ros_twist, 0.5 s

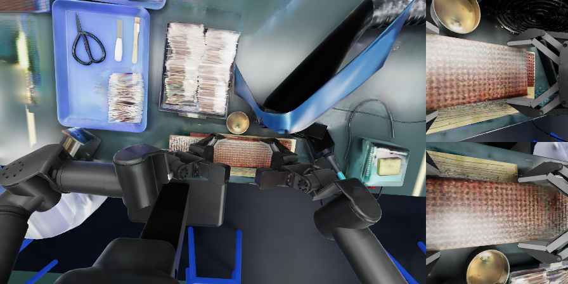R 223 -324 51, 1 47 -88, 100 -1 1, 84. L 224 -203 51, -1 -64 -77, -100 1 1, 84. Camera 447 -154 797, -25 -2 -97, 7 -100 1

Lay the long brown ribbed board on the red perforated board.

right_twist: {linear: {x: 0.000, y: -0.010, z: -0.012}, angular: {x: 0.00, y: 0.00, z: 0.00}}
right_gripper: {position: 0.070}
left_twist: {linear: {x: 0.000, y: -0.009, z: -0.014}, angular: {x: 0.00, y: 0.00, z: 0.00}}
left_gripper: {position: 0.070}
